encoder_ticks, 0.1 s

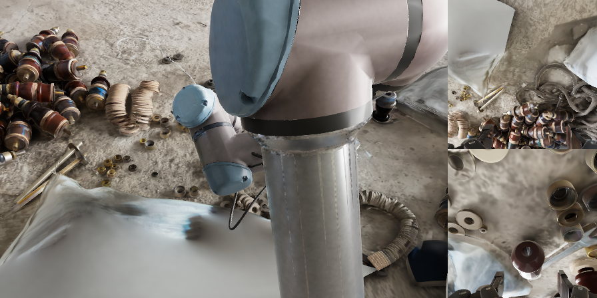R joints 93 -65 124 -172 -129 56, 559 -311 61, 34 -62 -71, 88 48 0, 66. L joints 72 -127 113 -102 -82 -16, 366 362 413, 48 -1 -88, -1 100 -2, 88. Camera -118 0 714, 70 -22 -68, -30 -95 0
3104,1314,3453,88,581,2689,66,2869,599,3329,888,1111,1862,88

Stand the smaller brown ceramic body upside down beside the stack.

3095,1330,3475,16,601,2635,59,2869,599,3329,888,1111,1862,88
